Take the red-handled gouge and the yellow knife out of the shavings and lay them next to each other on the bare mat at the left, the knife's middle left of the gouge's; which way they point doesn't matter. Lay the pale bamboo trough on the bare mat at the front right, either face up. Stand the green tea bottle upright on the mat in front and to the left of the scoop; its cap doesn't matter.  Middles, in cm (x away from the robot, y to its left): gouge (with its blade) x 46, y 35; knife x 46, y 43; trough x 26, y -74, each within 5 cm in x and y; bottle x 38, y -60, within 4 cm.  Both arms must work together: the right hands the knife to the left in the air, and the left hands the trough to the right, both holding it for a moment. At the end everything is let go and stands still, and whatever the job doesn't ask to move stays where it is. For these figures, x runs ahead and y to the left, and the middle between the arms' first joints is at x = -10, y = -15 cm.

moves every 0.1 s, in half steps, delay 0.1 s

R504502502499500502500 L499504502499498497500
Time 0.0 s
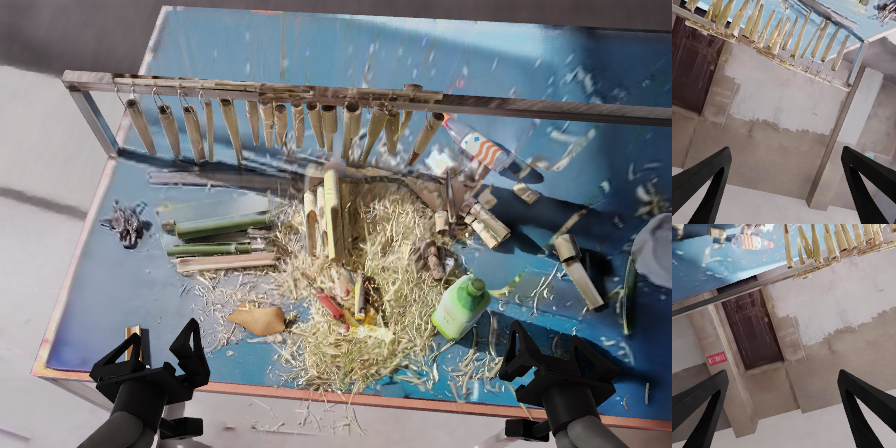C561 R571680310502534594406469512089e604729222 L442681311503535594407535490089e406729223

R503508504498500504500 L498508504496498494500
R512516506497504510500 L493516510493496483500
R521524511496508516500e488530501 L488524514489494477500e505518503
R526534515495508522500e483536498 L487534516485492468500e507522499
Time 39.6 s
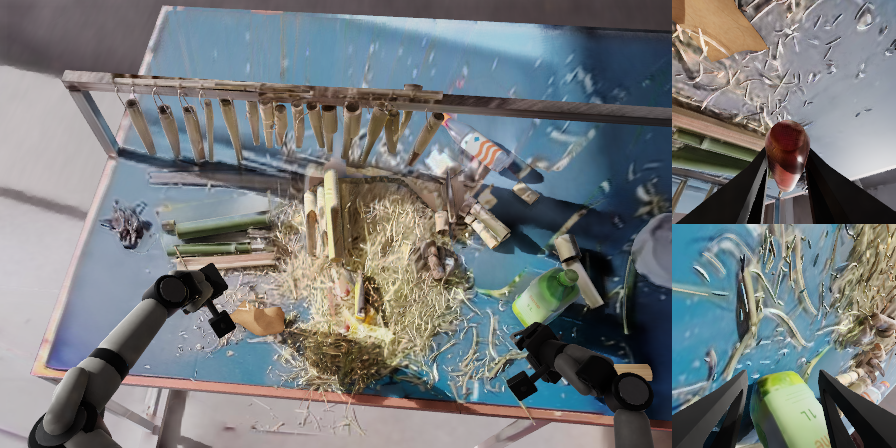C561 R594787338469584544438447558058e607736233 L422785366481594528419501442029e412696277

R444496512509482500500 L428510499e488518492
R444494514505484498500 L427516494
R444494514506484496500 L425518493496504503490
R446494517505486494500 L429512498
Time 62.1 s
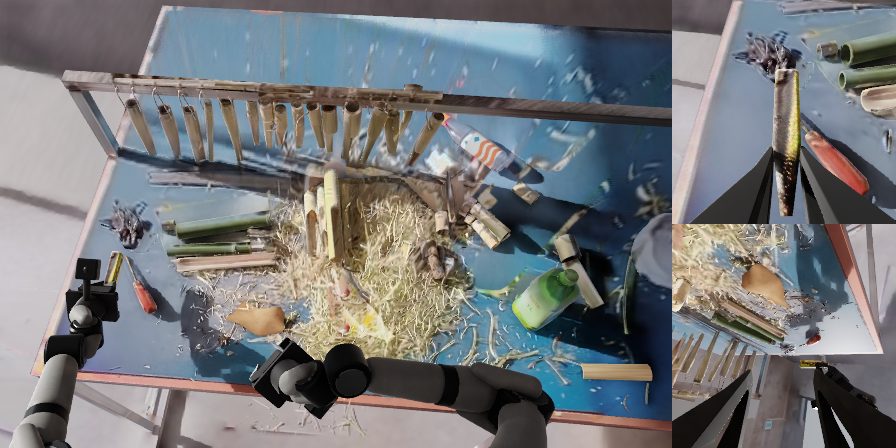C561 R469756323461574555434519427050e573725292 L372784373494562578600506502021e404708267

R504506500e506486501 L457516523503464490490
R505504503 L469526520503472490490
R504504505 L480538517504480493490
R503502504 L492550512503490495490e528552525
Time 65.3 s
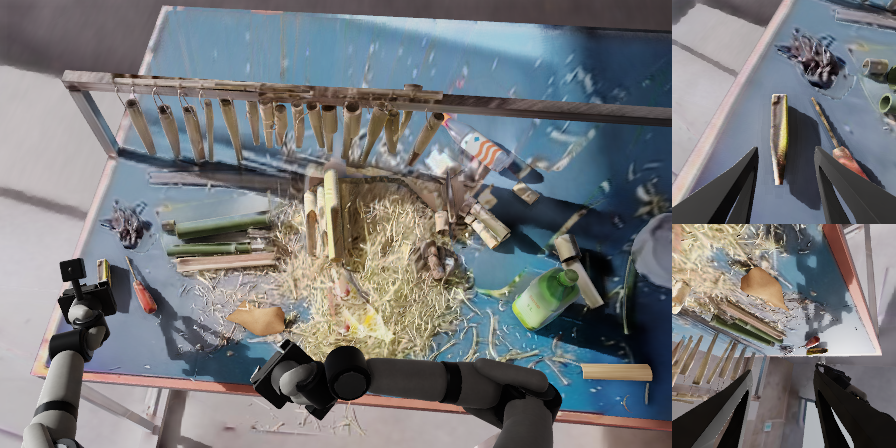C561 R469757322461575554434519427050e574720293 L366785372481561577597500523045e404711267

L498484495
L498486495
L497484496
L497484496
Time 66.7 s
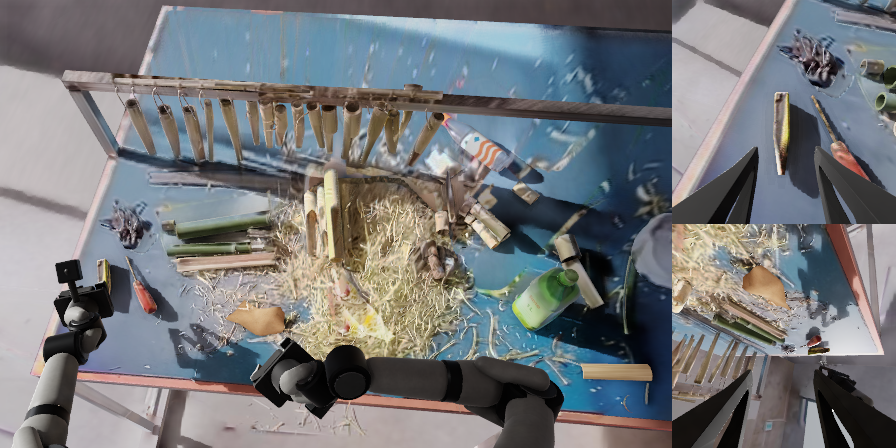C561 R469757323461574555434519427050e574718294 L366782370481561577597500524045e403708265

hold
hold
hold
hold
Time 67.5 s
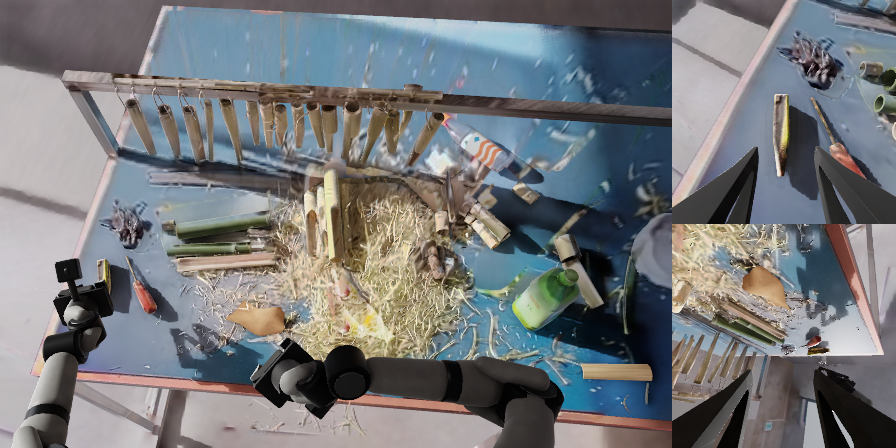C561 R469757323461574555434519427050e574718294 L366782371481561577597500524045e403708265

hold
hold
hold
hold
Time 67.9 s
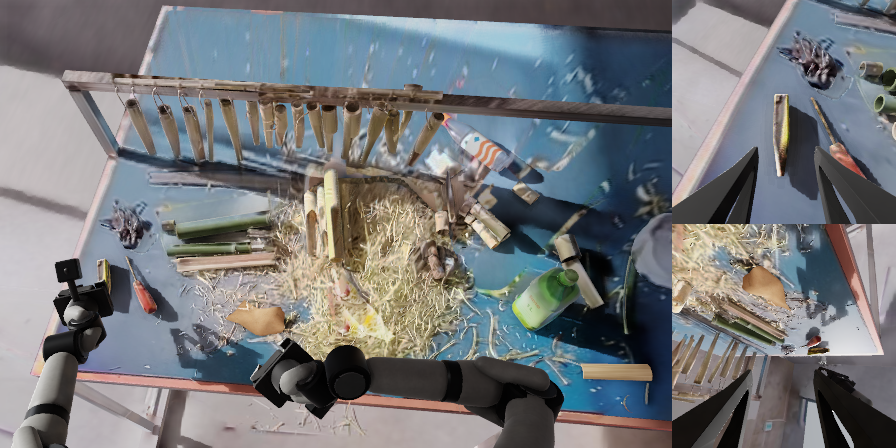C561 R469757323461574555434519427050e574718294 L366782371481561577597500524045e403708265

hold
hold
hold
hold
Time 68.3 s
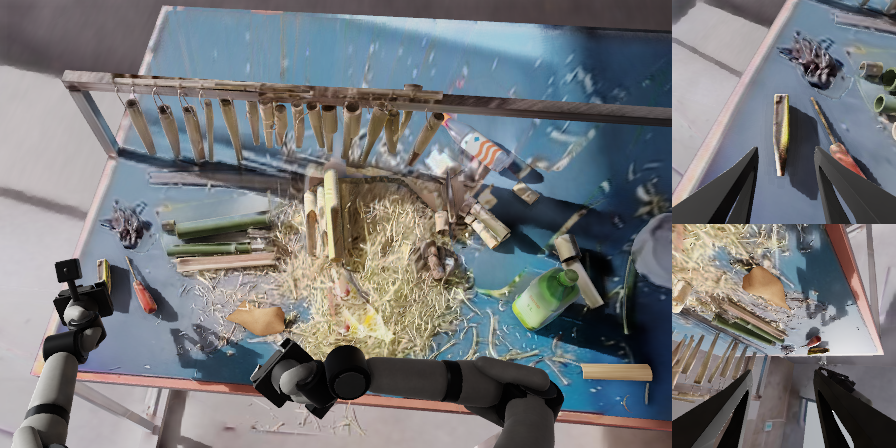C561 R469757323461574555434519427050e574718294 L366782371481561577597500524045e403708265

done
